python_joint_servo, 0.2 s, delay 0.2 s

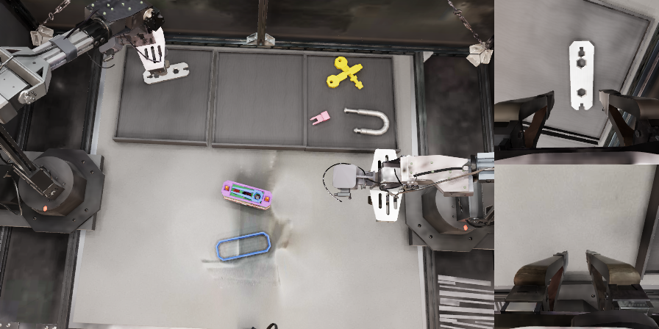R joints -2 -24 51 -2 64 -1, 12 -269 103, -1 0 -100, 100 0 -1, 20. L joints 55 12 13 2 66 -140, 319 243 88, -1 0 -100, 96 26 -1, 51. Camera -164 10 1061, 23 1 -97, 5 -100 0
right.servo_j([-0.028, -0.427, 0.887, -0.029, 1.116, -0.011])
right.gripper.move(0.020)
left.servo_j([0.952, 0.202, 0.233, 0.030, 1.156, -2.444])
left.gripper.move(0.051)

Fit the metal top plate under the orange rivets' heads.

left.servo_j([0.961, 0.249, 0.255, 0.035, 1.079, -2.448])
